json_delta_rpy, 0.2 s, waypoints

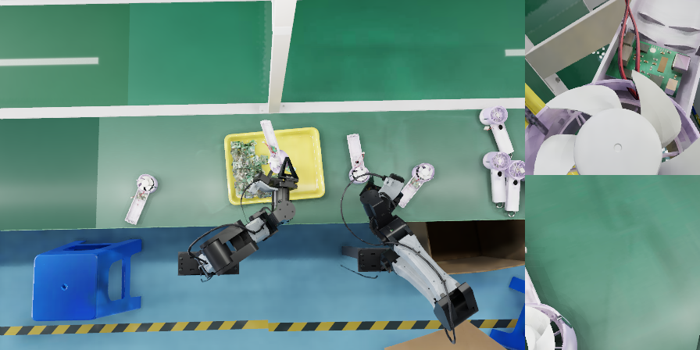R 254 -272 104, 73 -26 -63, -37 -93 -4, 72. L 322 58 125, 99 -5 -10, 6 -49 87, 63. Camera 99 128 1475, 14 -1 -99, -2 -100 0

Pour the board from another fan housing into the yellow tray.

{"right": {"position": {"x": -22.5, "y": -46.1, "z": -8.7}, "rotation": {"roll": -0.7, "pitch": 3.6, "yaw": -8.9}, "grip": 0.73}, "left": {"position": {"x": 6.6, "y": -26.7, "z": -3.4}, "rotation": {"roll": -8.2, "pitch": -3.4, "yaw": 6.4}, "grip": 0.51}}
